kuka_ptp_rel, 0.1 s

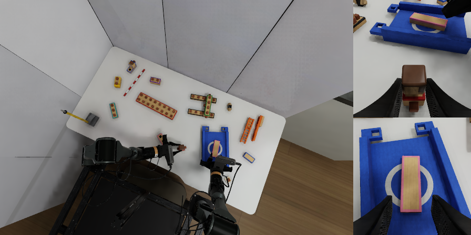R joints 0 85 -8 -11 -28 3, 269 -276 73, 69 13 -72, 20 -98 1, 44. L joints -65 118 -37 -11 -48 3, 226 -73 66, 51 -71 -49, -81 -59 -1, 27. Camera 153 -96 1151, 20 10 -97, 42 -91 0

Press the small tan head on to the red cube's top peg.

R: GRIP(45.1)
L: PTP_REL {A1 -0.06, A2 0.11, A3 -0.13, A4 -0.07, A5 0.03, A6 0.00}
L: GRIP(0.0)
